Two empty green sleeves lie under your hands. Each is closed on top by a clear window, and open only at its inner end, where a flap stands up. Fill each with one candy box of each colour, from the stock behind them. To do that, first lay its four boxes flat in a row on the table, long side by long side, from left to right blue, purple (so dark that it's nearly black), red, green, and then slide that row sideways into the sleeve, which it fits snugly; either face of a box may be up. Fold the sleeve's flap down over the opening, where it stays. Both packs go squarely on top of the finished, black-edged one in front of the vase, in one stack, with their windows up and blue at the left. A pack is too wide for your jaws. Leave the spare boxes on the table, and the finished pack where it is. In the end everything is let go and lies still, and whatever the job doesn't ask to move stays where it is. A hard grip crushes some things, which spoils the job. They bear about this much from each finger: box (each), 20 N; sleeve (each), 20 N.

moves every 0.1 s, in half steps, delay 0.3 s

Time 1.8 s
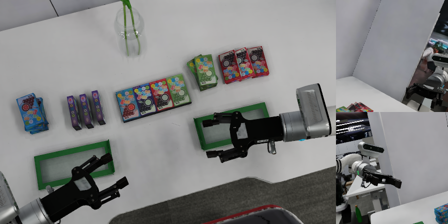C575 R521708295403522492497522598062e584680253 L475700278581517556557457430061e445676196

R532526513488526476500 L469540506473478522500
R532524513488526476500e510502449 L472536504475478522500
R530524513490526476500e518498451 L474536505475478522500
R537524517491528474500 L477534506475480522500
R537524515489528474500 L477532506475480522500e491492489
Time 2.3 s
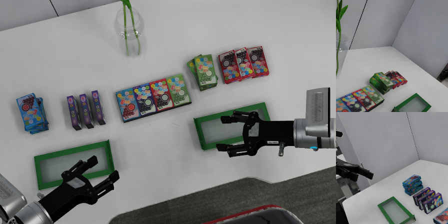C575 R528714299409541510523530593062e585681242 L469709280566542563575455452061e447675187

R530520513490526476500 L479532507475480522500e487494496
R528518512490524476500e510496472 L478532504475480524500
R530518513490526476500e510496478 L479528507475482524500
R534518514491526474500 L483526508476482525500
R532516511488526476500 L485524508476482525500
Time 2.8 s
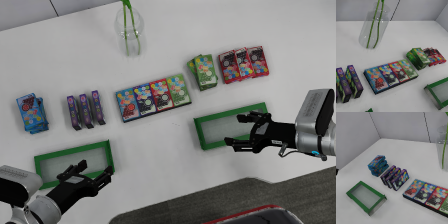C575 R536720302426563525553531579062e586681232 L463718281540570559591463482061e447675186

R526512510490524476500 L488524507475482522500e480508563
R525512507490524476500e509500507 L485524508475482522500e474502572
R525516513490524476500e507502519 L481520501475484524500
R530520519491522474500 L485516496475482522500
R527516516491522474500 L487516494475482522500
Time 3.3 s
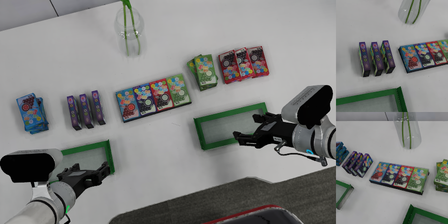C575 R544724304446578531574526562062e587681231 L460725283518586547597477505061e445677197

R520510512490524476500 L485520494475482522500e489488582
R521506506489522478500e503500547 L492510498486490513500e473482553
R521500500491518481500e508498544 L493500502496500505500
R523500500495512482500
R516500500496510486500 Le473486507
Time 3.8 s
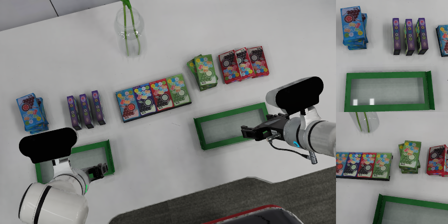C575 R551729307472590532590514540062e585682237 L456730281495596528597498524061e444677216

R511502499494508490500e517496530 Le467482507
R507502498496506493500e525494530 L496498501
R516502500496506491500
R517502499496508491500
R511502499496508493500e517492528
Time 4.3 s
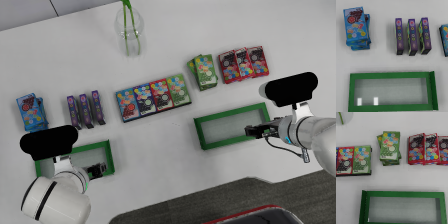C575 R555729306487595529596505529062e587681246 L455730281494596527597500524061e438674218

Re519492522 Le480488505
R507500504 Le482490505
hold
hold
hold
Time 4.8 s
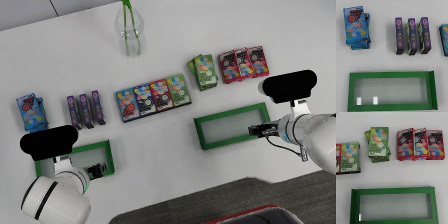C575 R557730306493596527597501524062e590680251 L455730281494596527597500524061e437673219

hold
hold
hold
hold
R477514502 L502512521502500501494
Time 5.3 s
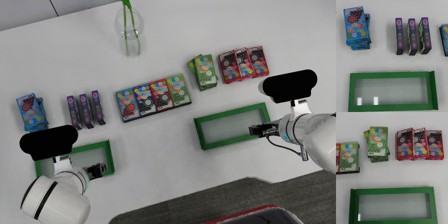C575 R557730306493596527597500524062e589680251 L455730281494596527597500524061e436672219

R453528505 L505524543504500501494
R431534508 L509528557506500502488
R431534508e485496525 L510528559506502502488
R436532507e493494531 L511526555504502501488e501490534
R445532511 L510526555504500501488e498486537
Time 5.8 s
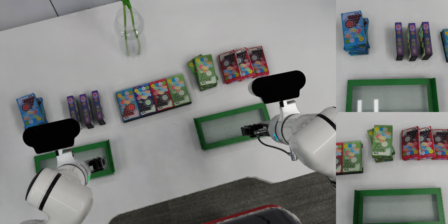C575 R552733307494596526597500523062e587680252 L455733286493596528597500525055e437672221

R440534512 L506526558506502502488
R434532506 L507526556506500502492
R436538505e479490531 L511528555
R440546506e486488535 L513530558504502499500e509484540
R456542510 L511526555e504482537
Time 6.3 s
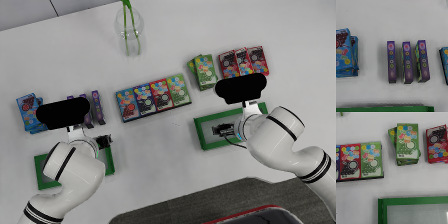C575 R537742309494596526597500523062e581679257 L457740301492594532597500524034e439670229

R471548506 L505528547506502502500
R477558500 L506534543506500502500
R490548499e505492520 L510522524
R492532498e511490528 L508504508e490488512
R506516508 L504500501e483486508
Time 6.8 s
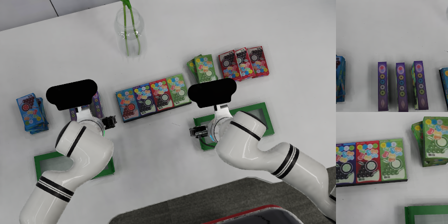C575 R526756311493596527597500524062e577677262 L458750314491593535597500525033e442668237

R513512506
R513506504
R516504502e525486528
R518500503e531482536
R523496513
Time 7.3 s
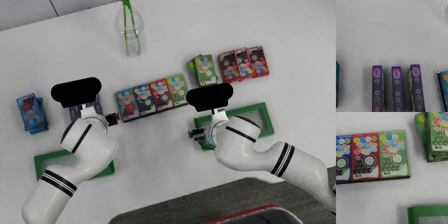C575 R527761311493596527597500524062e579676265 L459750316491593536597500524033e442666240

R530498513 Le488490505
R533500507 Le488490507
R538502506e539482524 L496496505
R537502508e540478528
R539498517
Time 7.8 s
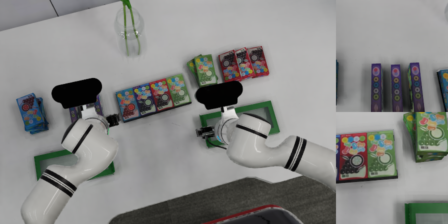C575 R532761313493596527597500524062e586674269 L459750315491593536597500524033e441666240

R538498513
R538500506
R540502507
R537500508
R537500508
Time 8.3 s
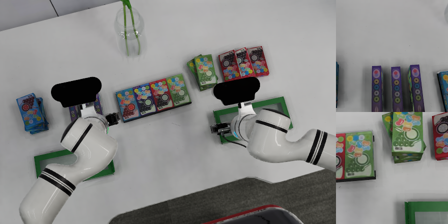C575 R541761315493596527597500524062e594671271 L459750315491593536597500524033e441665241

R522496504
R506494500
R495472496
R498454499 Le491492504
R484456520504500499500 Le491492504
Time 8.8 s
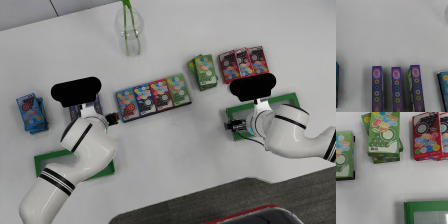C575 R548760316493596527597500524062e599669271 L459750315491593536597500524033e440665241

R472468534508504500500
R454480545508504502500
R449488550506502502500
R453490543
R454492539503502503500
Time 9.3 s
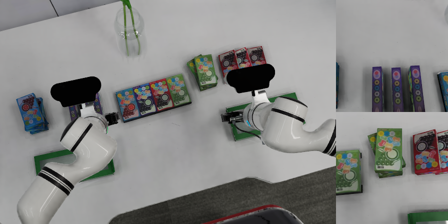C575 R544752321494595530598499522062e597667275 L459750316491593536597500524033e440664241

R458496538505502504500
R460496532
R468496526504502501500
R479496515
R480498511
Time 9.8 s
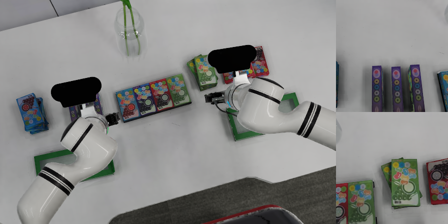C575 R534750333494594534598500520062e586665280 L459750315491593536597500524033e440664241

R484500514
R482498514501500502500
R483498508
R488498507502500501500
R488498507
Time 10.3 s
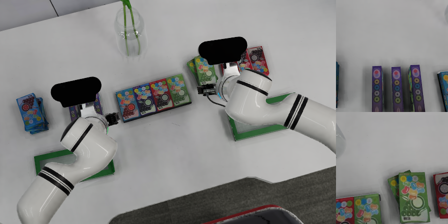C575 R530750337494593535598499518062e581664283 L459750315491593536597500524033e439664241

R488500507502502501500
R488500507
R488500505e497490510
R491498502e502492509
R497498503
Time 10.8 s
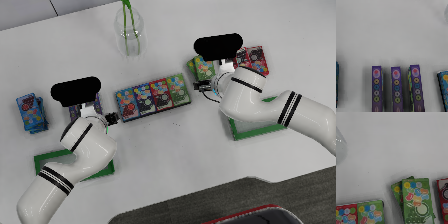C575 R529749339495593536598499517062e579664283 L459750315491593536597500524033e439664241

hold
hold
hold
hold
R495504517501498502500 L493504523
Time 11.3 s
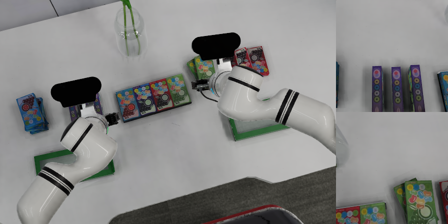C575 R528749339494593536599499517062e578662285 L459750315491593536597500524033e440664242

R493508533 L489510547
R492512537 L494510550
R486514534 L505510543
R487516523 L503516528
R490518514 L505516520
R495520505 L506520508
R496522501 L507522504
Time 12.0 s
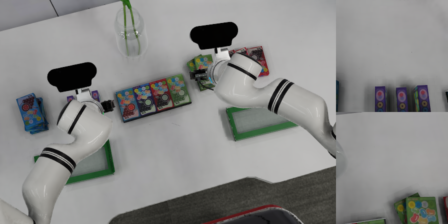C575 R526752347493593537598500518062e573660286 L455753325490593536597501524033e444661248

R496520499500500500494 L508522500501500498494
R495520496500500500494 L508520500501500498494
R495514496500500500488 L501514496500500500488
R497510497500500500491 L501508498500502500491
R496504499500498500488 L501506498500502500488
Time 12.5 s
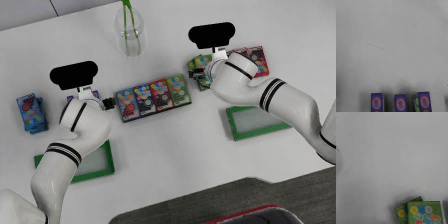C575 R526757349493593537598500518059e569660286 L455758327491593536597500525029e448661250

R499502498500498500489 L501506496500500500490
R499500498499500502492 L503504497500500500492
R499502498499500502494 L503504497498500499495e497494503
R504502501500502500494 L504504495498500499495e497494503
R502502501500500500494e500494506 L501502496498500499495
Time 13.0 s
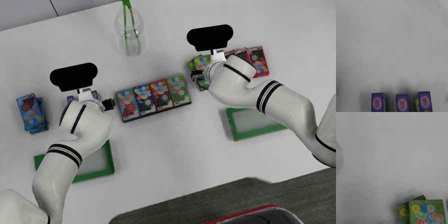C575 R525758349493592537598500519045e567660285 L455759327491592537597500524015e449661250

R501500498500500500504 L501502496500500500504
L501502496
R501484498 L501486496
R501470498 L501470498
R501478475 L517460490503500488500
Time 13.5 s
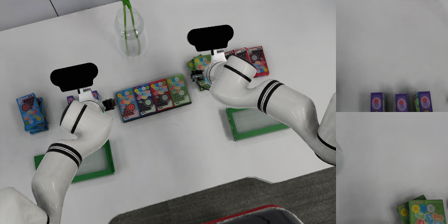C575 R525758349493592538598500518045e568660286 L455759327491593537597500524015e448661250

R504494449501498498500 L536462475507500477500
R503506430 L544480463505498476500
R505504431 L547492459504498480500
R505506431498498499500 L557496460504500480500
R504508428 L555498459505500481500
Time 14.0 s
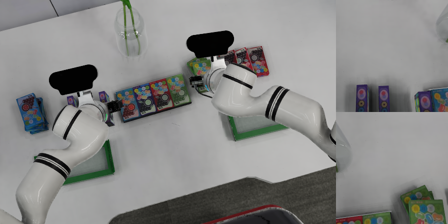C575 R524754340493592538598500519045e575662284 L463752322503592539596487524015e440663243

R502508426498496499500 L555500459505500483500
R499508423e521508491 L559500461505502483500
R498510425e516504494 L563500462505502481500
R501508436 L558502464505500481500
R503510445500496500500 L548504470502500484500
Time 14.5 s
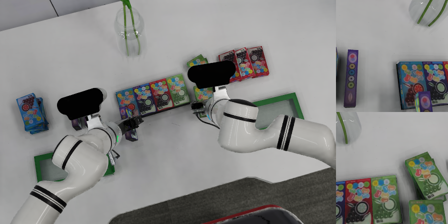C575 R524755323492592537598500520045e581667279 L478751312518589543593470522015e437668232

R500510450 L540502476503500488500
R502508465e500488515 L527498485502500492500
R502512471e495482524 L522504488503500490500
R500510484 L521504491503500490500
R502512480 L520508487501500490500
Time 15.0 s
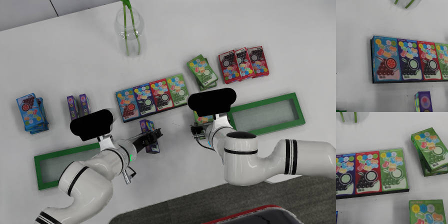C575 R525757313491592538598501521045e583669277 L488752306528585545589459521015e438672224

R500512479 L519504491502502492500
R502512480e491488516 L512504493502500494500
R501512482e490482522 L512504495502500494500
R503508490499496498500 L512504493502500494500
R505508489 L514502494502500494500
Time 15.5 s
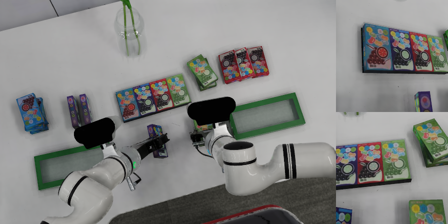C575 R524759308491592538598501521045e582667279 L493753303534582546586453520015e438673220

R506510485 L512502493502500494500e490494499
R506508487 L509500496e489494503
R505508489e495492509
R505506491e495490511
R505504495
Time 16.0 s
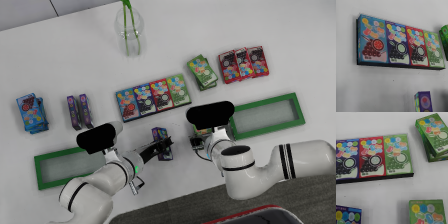C575 R524760307491592538597500522045e581666281 L495754301538580547584449520015e438673219

R505504495
R506504493
R504502495
hold
hold
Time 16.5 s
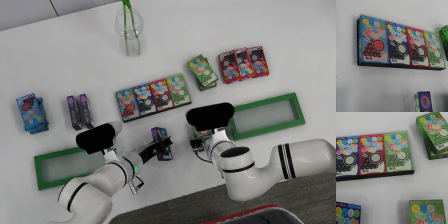C575 R524760306491592537597500522045e580665282 L495754302538580547584449520015e437673220

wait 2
R502512501 L501510502
R501522502 L501522504
R502526501 L502524501
R499524498 L504518501
R499516498 L504514501
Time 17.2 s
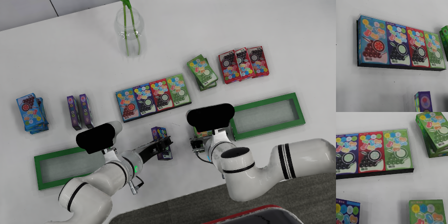C575 R525762307491592537597500523045e580665282 L495755302538580547584449520015e437673220

R499510498 L504510499
R499506498500498500514 L504504499501502498516
R501504496500498500506 L502502499501502498516e496496505
L498502501500500500512
Re495496505
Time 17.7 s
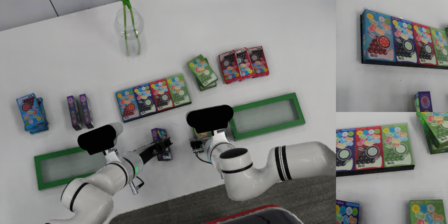C575 R525766307491592537597500523047e579666281 L495759302539579547583448519018e438673221

Re495496505
hold
hold
L501500498500500500532
R500498500 L501500498500500500532
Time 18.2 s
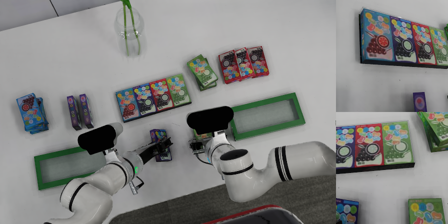C575 R525766306491593537597500523051e579666281 L495759302539579547583448519029e438673221

R500488500 L502500501500500500520
R500478500 L502500501
R501468502 L498498499
R501462502 L492496498
R515466527511500491500 L486490498
